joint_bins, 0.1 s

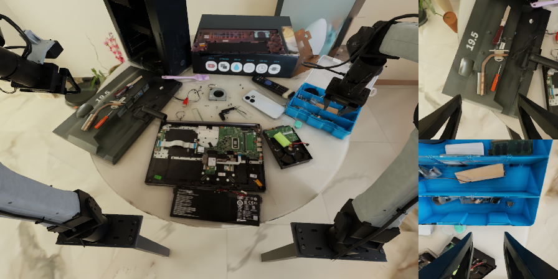R joints -8 107 87 -64 2 26, 367 -368 98, 9 -5 -100, -55 -83 -1, 41. L joints 28 84 80 -60 16 30, 323 433 209, 49 -4 -87, -8 -100 0, 71. Camera -77 -2 556, 57 5 -82, 5 -100 -3

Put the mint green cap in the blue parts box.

133 129 128 128 129 134 112 128 128 128 128 128 128 183
